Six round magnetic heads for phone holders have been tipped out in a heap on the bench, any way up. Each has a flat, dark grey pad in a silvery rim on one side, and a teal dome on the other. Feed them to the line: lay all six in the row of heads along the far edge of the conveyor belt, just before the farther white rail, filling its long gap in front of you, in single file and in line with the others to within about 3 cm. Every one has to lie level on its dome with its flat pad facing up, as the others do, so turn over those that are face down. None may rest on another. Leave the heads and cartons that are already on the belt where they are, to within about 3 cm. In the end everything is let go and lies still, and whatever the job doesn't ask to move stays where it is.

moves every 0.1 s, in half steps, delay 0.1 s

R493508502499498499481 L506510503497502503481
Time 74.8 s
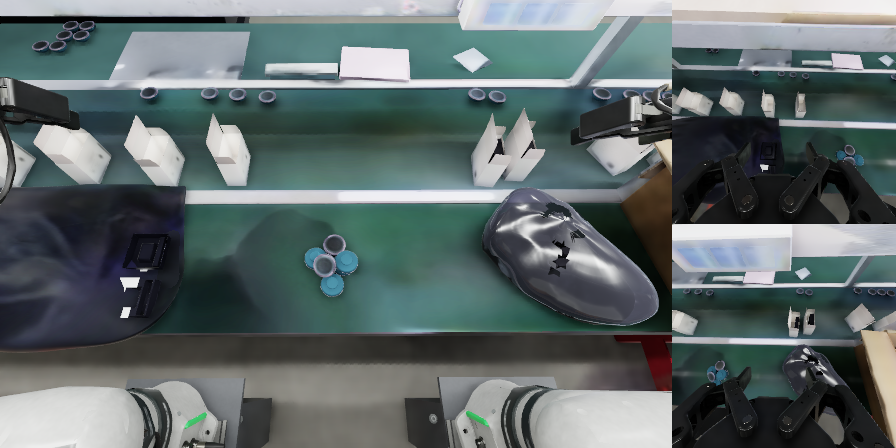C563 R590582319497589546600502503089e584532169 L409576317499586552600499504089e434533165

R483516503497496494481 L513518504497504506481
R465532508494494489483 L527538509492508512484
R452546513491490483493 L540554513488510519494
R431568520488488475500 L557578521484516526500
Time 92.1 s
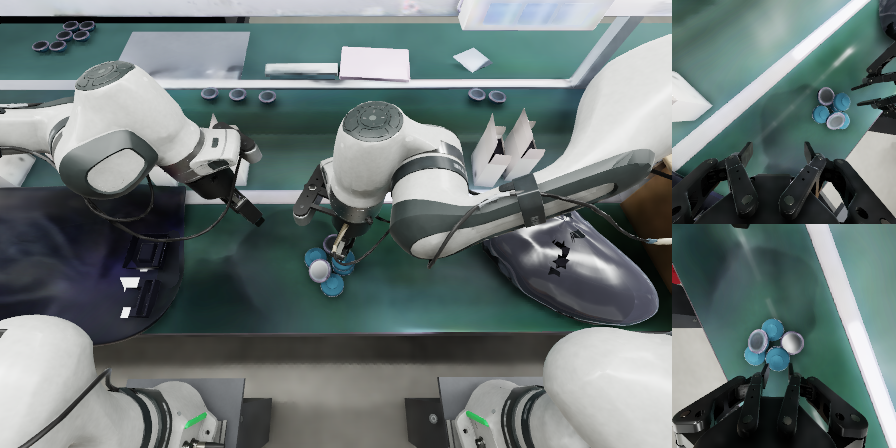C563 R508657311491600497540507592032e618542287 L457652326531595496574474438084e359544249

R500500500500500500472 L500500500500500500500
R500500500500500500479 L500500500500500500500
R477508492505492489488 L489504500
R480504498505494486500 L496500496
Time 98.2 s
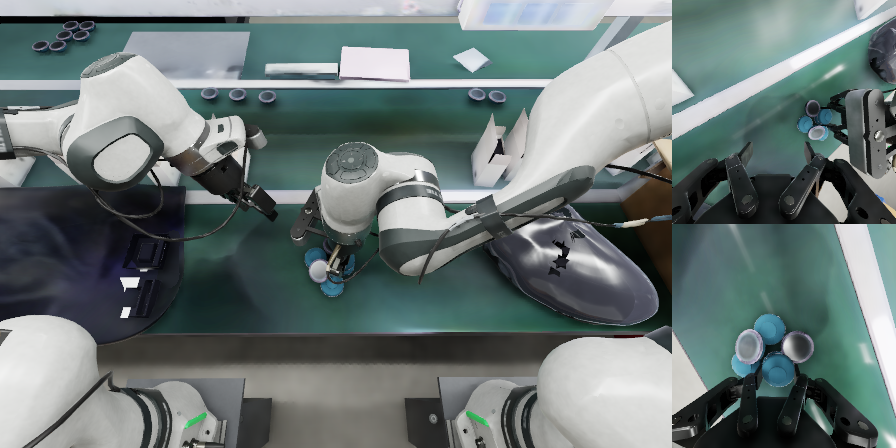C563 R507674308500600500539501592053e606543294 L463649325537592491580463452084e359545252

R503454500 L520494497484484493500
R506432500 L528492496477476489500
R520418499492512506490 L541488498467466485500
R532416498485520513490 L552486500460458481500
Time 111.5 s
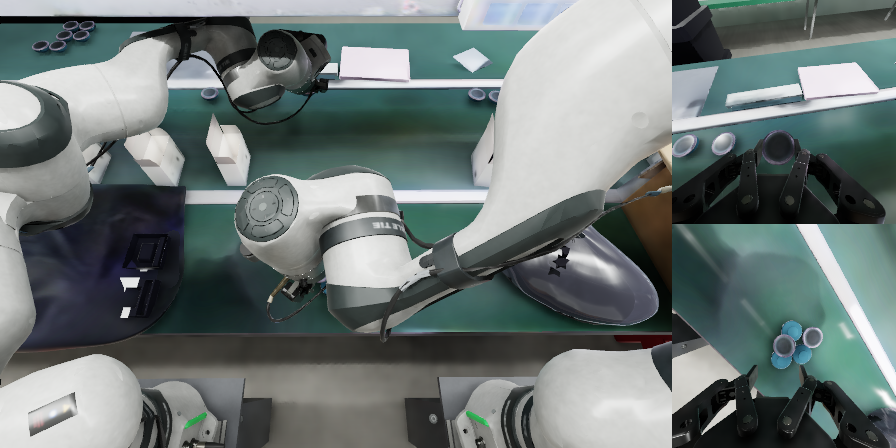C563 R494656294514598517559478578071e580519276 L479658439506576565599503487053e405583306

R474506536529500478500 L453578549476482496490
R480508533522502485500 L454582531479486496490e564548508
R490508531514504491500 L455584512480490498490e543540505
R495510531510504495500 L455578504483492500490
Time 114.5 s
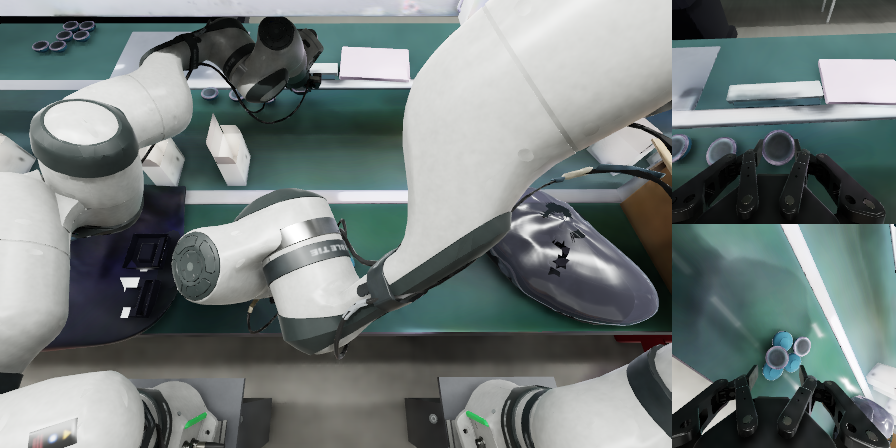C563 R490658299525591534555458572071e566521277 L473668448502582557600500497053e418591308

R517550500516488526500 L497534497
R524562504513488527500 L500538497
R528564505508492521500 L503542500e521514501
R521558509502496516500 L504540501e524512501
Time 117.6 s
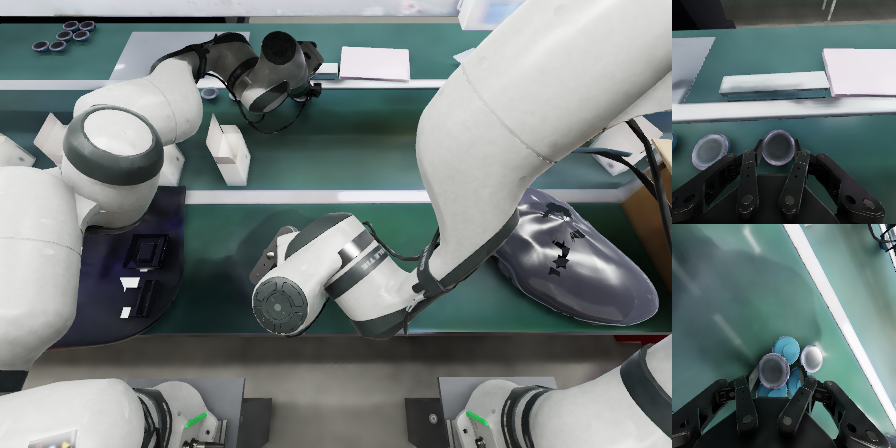C563 R493674303508589544555459573071e566526283 L473675448502582557600500497053e422593308

R504500498 L500504497
R504502498 L500504497
R506502497 L500504497
R506502497 L500504497
R503502497498492496500 L500504497
R499502499498482493500 L500504497
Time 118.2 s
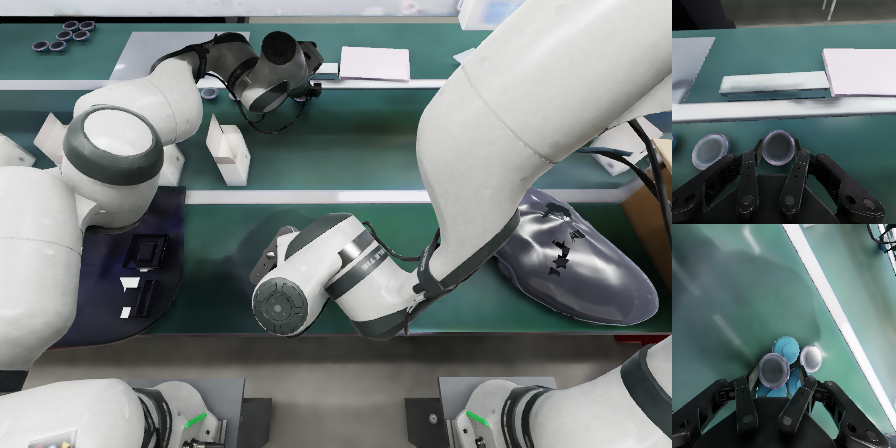C563 R493674303508589544555459573071e566526283 L473675448502582557600500497053e422593308

R493502499497460489500 L500504497
R487502499497440486500 L500504497
R487502499495436485500 L500504497
R493504502494438486500 L500504497
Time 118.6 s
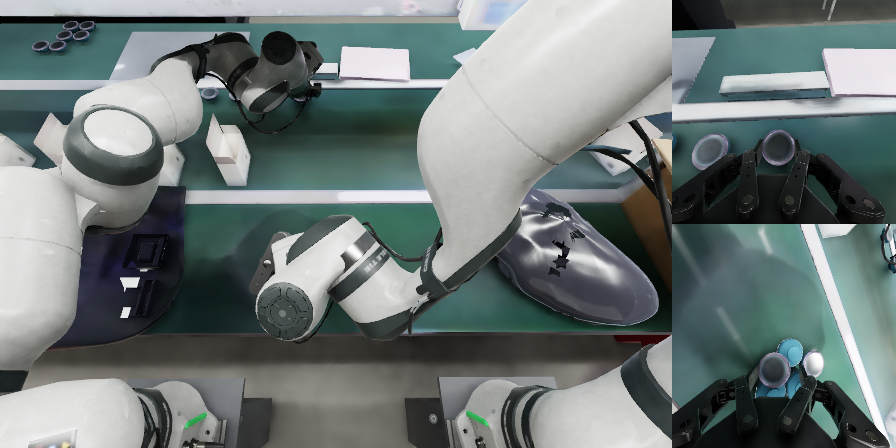C563 R491674302504589545539457581071e566526283 L473675448502582557600500497053e422593308

R496504504495446487500 L500504497
R499504504495454490500 L500504497
R500506506496466493500 L500504497
R500504506497474494500 L500504497
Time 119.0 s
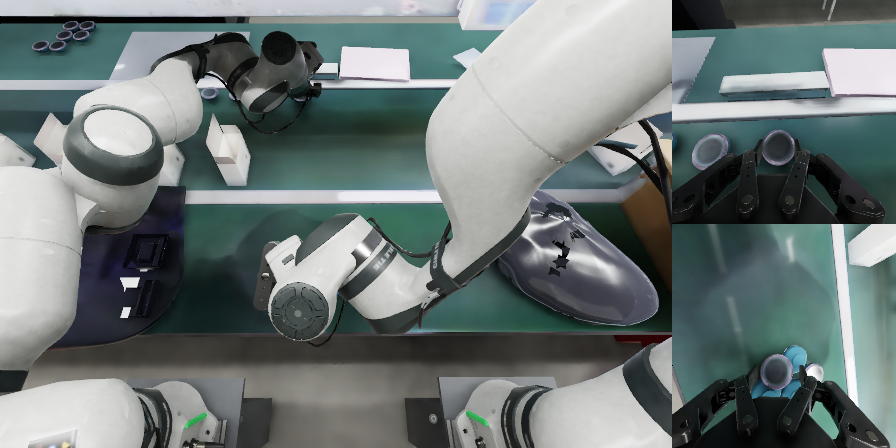C563 R490674302498590544515457589071e568525283 L473675448502582557600500497053e422593308

R500504506498484496500 L500504497
R500504506497488497500 L500504497
R502504504497492497500 L500504497
R502502507499494499500 L500504497
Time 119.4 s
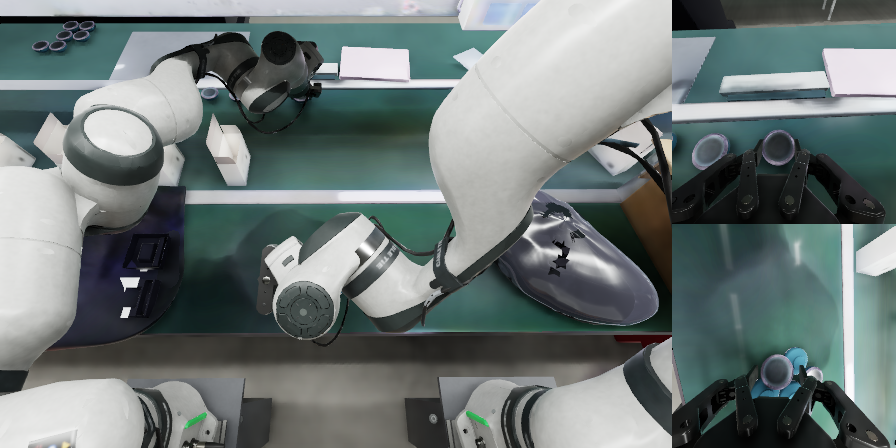C563 R490674302497590544508457590071e568525283 L473675448502582557600500497053e422593308

R502502507 L500504497
R502502507 L500504497
R500502506 L500504497
L500504497
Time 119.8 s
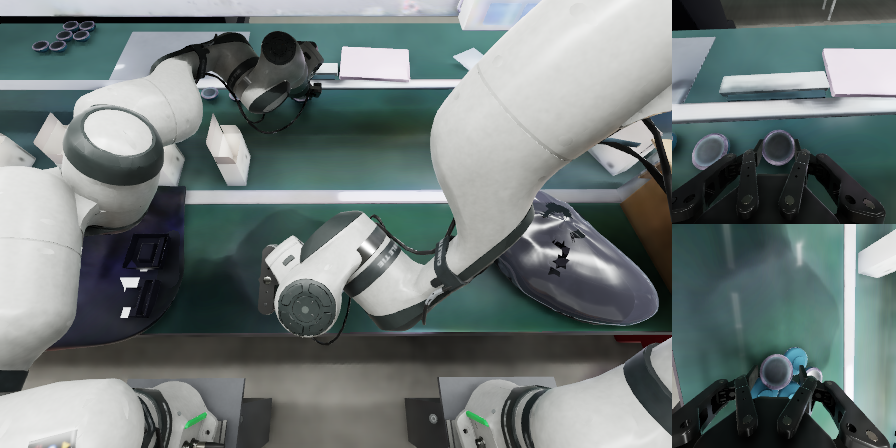C563 R491674302496590543506457590071e568525283 L473675448502582557600500497053e422593308

L500504497
L500504497
L500504497
L500504497
L500504497
L500504497
R497502497499500501460 L500504497499502499517
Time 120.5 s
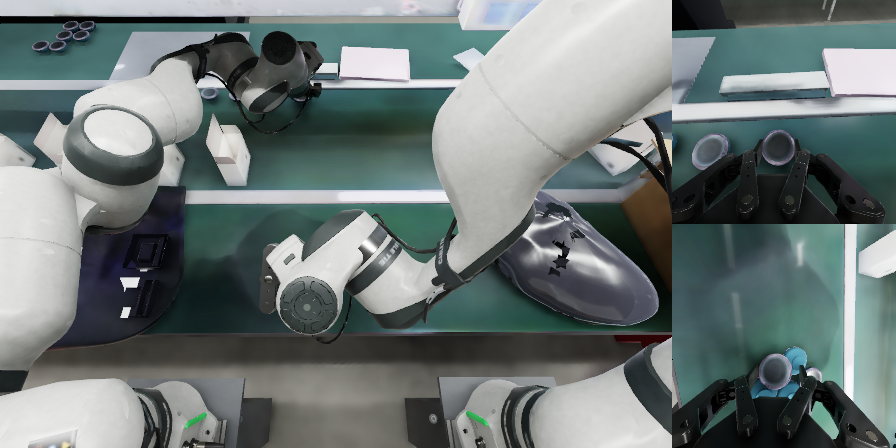C563 R491674302496590543506457590071e569525283 L473675448502582557600500497053e422593308

R497502494499500501460 L500504497499502499517
R498504493500500500460 L500504497499502499517
R500504494500500500460 L500500497500502500511
R500504494500500500460 L501492501
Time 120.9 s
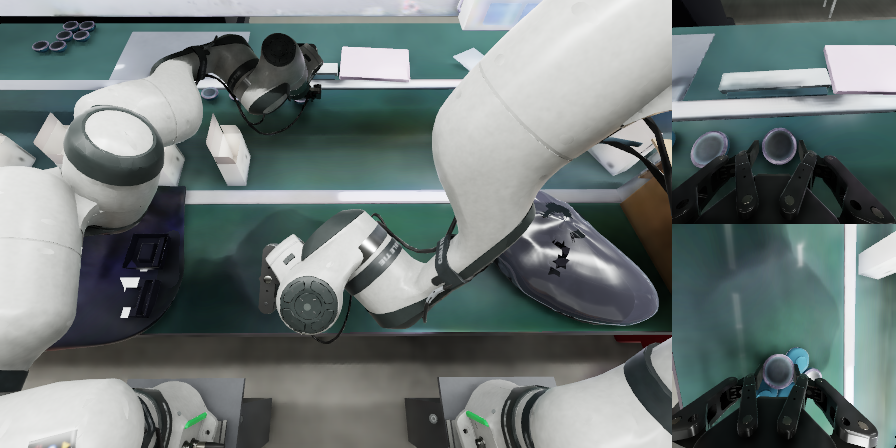C563 R490674302496590543505458590053e569525283 L473677447501582557600500497069e422593308

R500504494500502500460 L502490504
R500504494499502499460 L502490504
R500504494 L502490504
R501504496 L500490503
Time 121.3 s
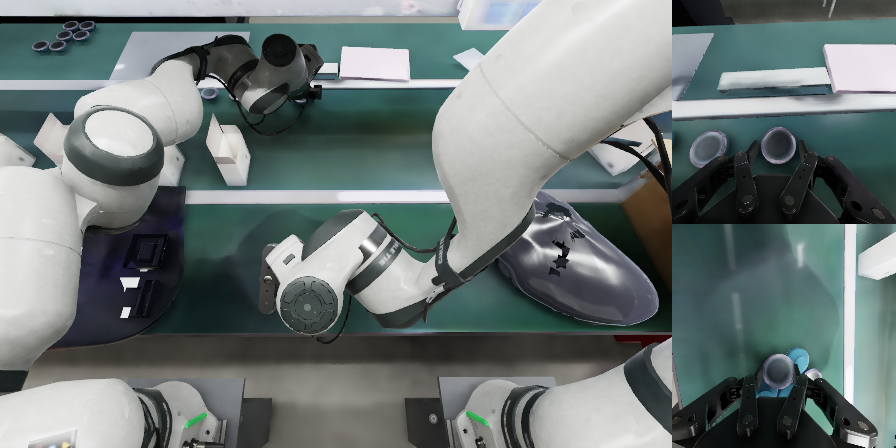C563 R490674302495590543505457590053e569525283 L473677447502582557600500497069e422593308

R501504496 L497494503
R501504496 L497496503
R501504496
R501504496
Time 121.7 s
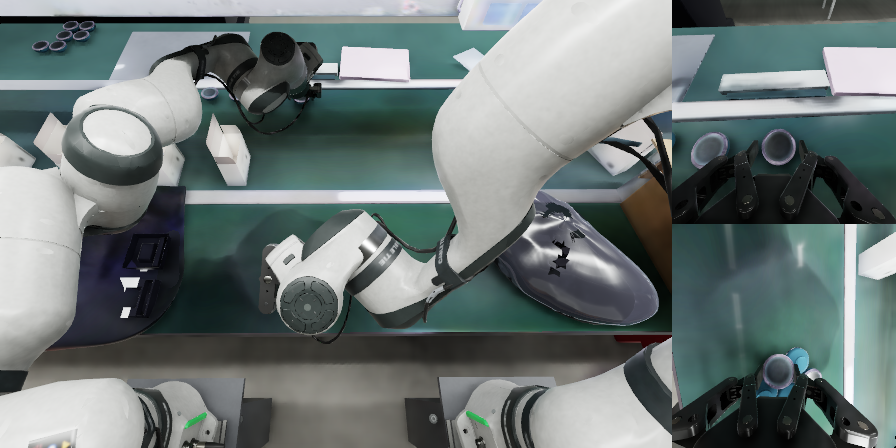C563 R490674302495590543505457590053e569525283 L473676447502582557600500497069e422593308

R501504496
R501504496
R501504496
R501504496
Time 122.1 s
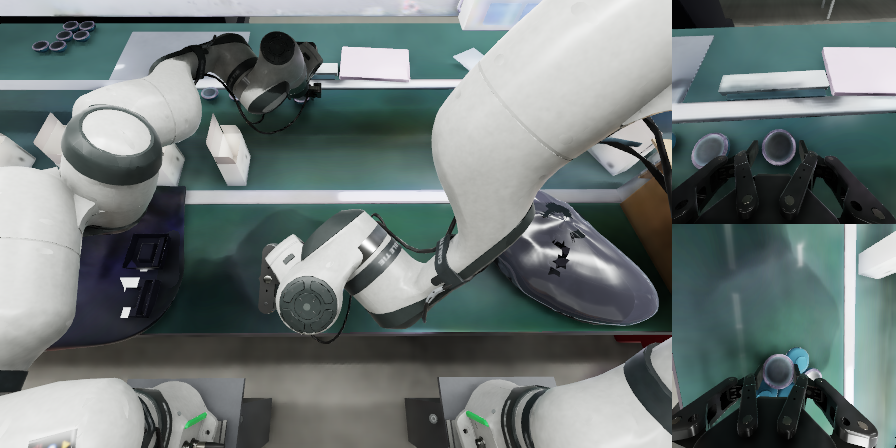C563 R490674302496590543506458590053e569525283 L473676448502582557600500496069e422593308

R501504496
R501504496
R501504496
R501492496 L501490499500504500500
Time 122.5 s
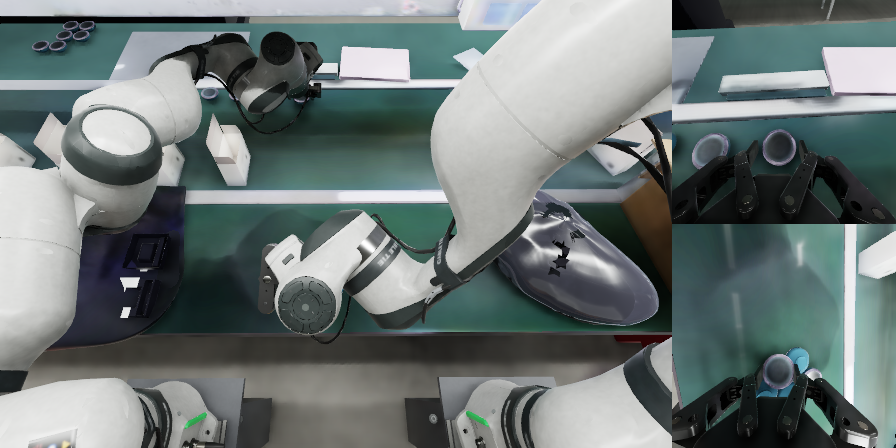C563 R490674302496590543506457590053e568525283 L473676448502582557600500496069e422592308

R501482496 L501478499499510499500
R503456497 L503462491499524499500
R503432503 L501448484497534500500
R519424535499502507490 L504458452496548502500
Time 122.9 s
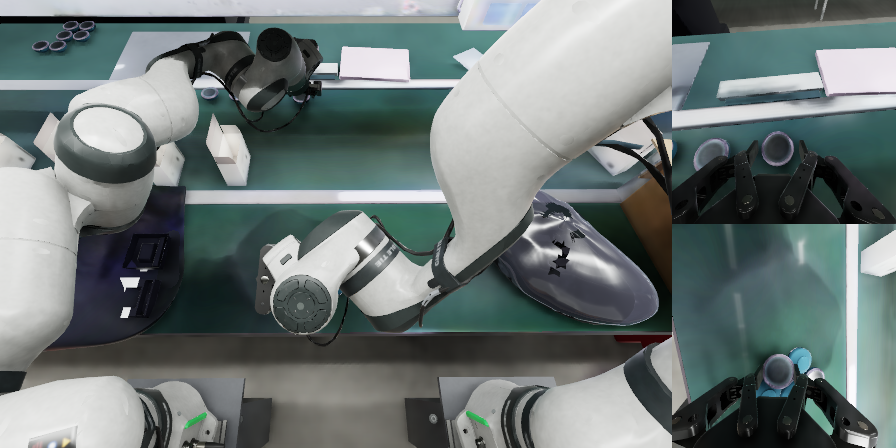C563 R489673300497591541507460591053e569524282 L474673448506582557599501489069e419591308

R540424563496506513490 L512470420494560503500
R572448607488516519490 L517486392493566504500e391436479
R594468636481522523490 L521496376492570506500e392440472
R603484653478530529490 L518498368492568506500
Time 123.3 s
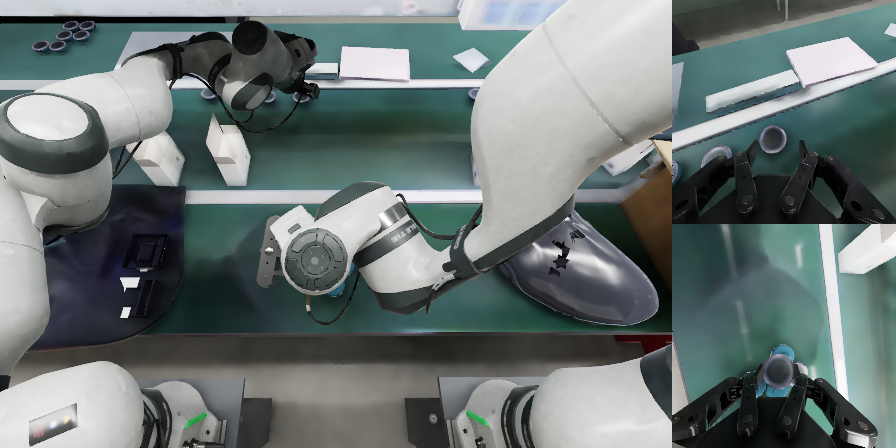C563 R493665310493593536516465592053e577520278 L476668440521582554592503461069e407587306

R598492659477534536490 L518498365490566507500
R586496659480540542490 L518494365493560507500
R578500656483544547490 L516494364493554507500
R572500657490552551490 L515494362493544507500
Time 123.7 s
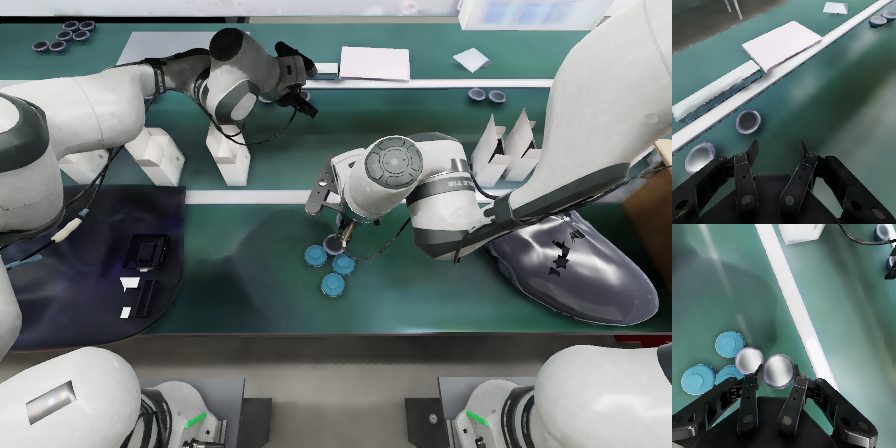C563 R509664333485595528540480589053e592523280 L479668423534583543574505433069e394583302

R571502658494558555490 L513494361493538507500
R572500659500564552490 L509492360495528509500
R574498661503566549490 L505492358495522509500
R579496658505562541490 L501490360499512510500
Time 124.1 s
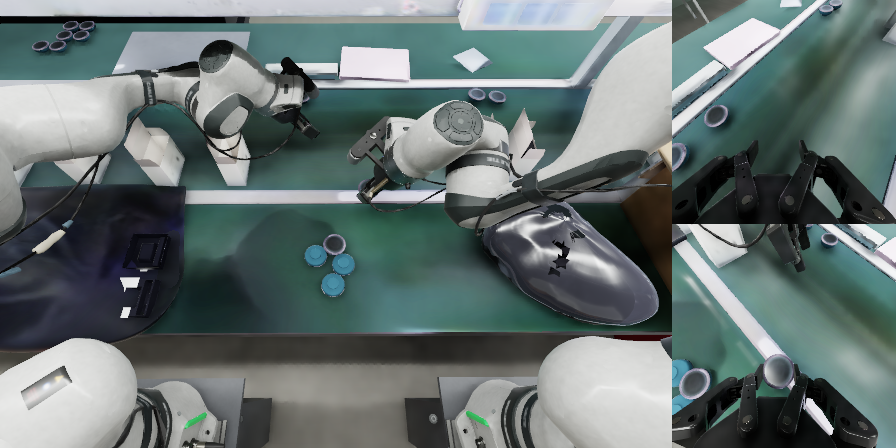C563 R523666357473591532569496572053e606532286 L483667405541584535559504419069e384579297

R585494658505558535490 L496490361500506511500
R593494655506550522490 L494492362500502511500
R600492653506544514490 L488494362496502513500
R606492653504540504490 L485494365493506516500
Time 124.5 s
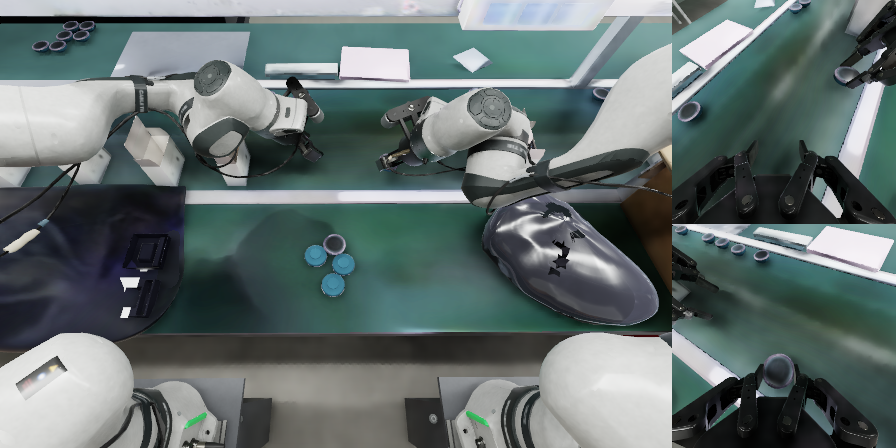C563 R537667379472587541588506547053e615542289 L487666385543585532553506415069e378571292

R613492651503538500490 L482494367491510519500
R613492651503532494490 L484490369486518520500
R614494653501526493490 L484488369481524523500
R613494654501518493490 L482488367477530527500
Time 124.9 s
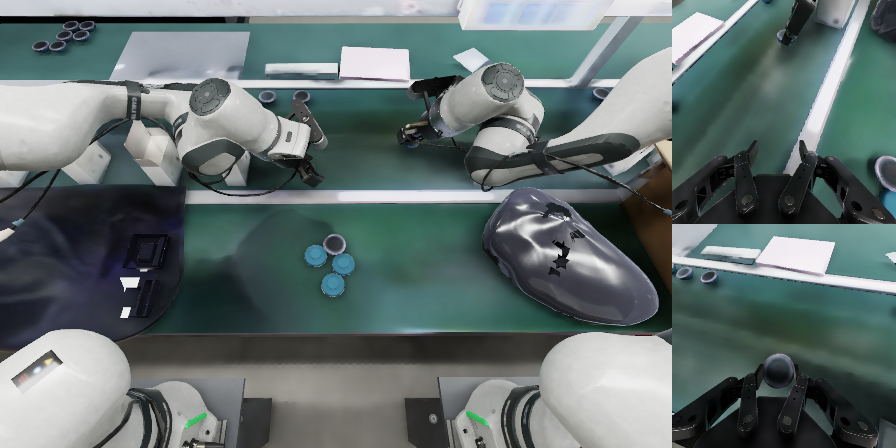C563 R554667400481587546596506528053e618549292 L489665365542588524544504410069e375563287

R609494658501512493490 L482488367475534532500
R600494659501504493490 L484488369478534535500
R593492660500498494490 L484488369483534536500
R582492652500494494490 L485488370488532539500
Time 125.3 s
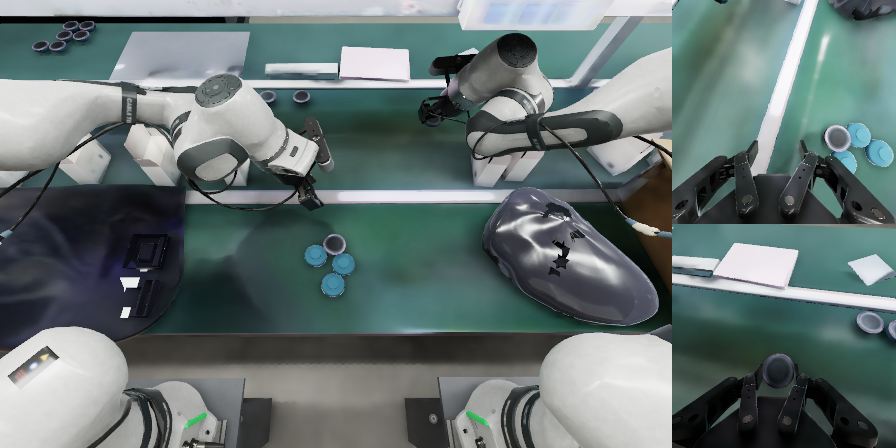C563 R571668420488588545598503520053e620559296 L490663345534594508528498404069e374557284

R576492644498492496490 L484488372493530540500
R566492628500492497490 L481488377497526541500
R561490619500492497490 L480490382501524542500
R554490600503494497490 L479492403504520540500
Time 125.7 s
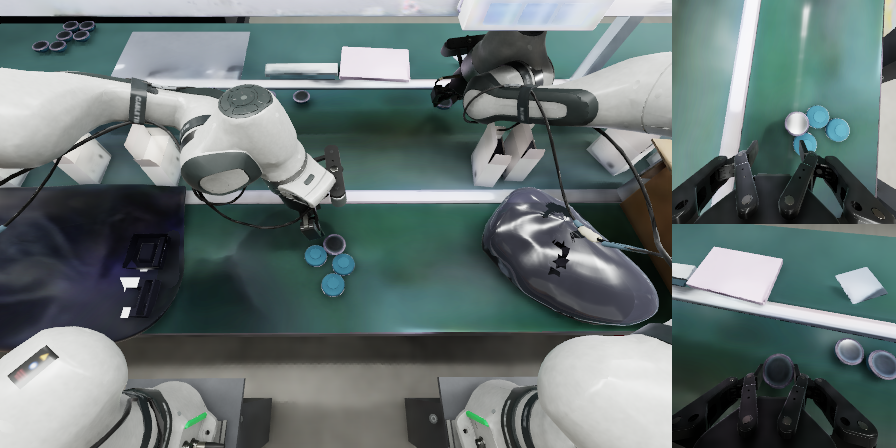C563 R582668437489590542597502523053e617572301 L492662325521598500511497401069e377550282

R549488588503494497490 L481492418505514535500
R540486568 L482494447505506530500
R534482554 L484494468503502525500
R525480540 L484496488502498518500
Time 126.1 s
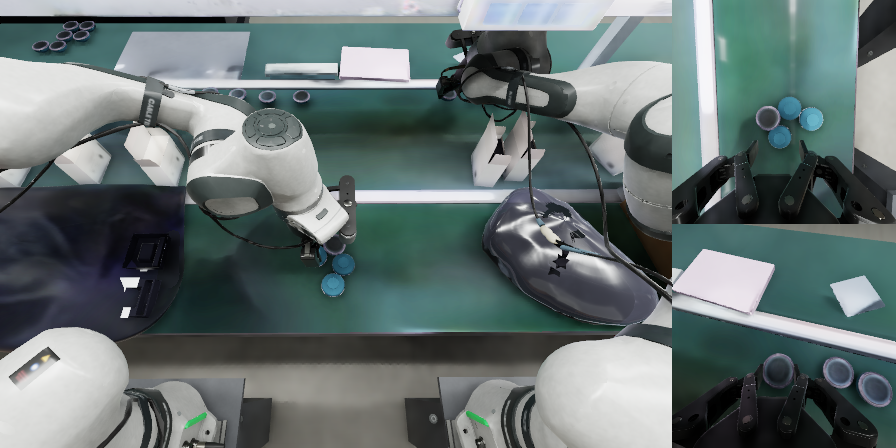C563 R586669446488591541597502526053e611582305 L491661311510600500501500400069e382543281

R522476529 L486496500500496514500
R519474524 L487496505500494511500
R517472519 L489496506499494510500
R517472517 L492496506500494508500
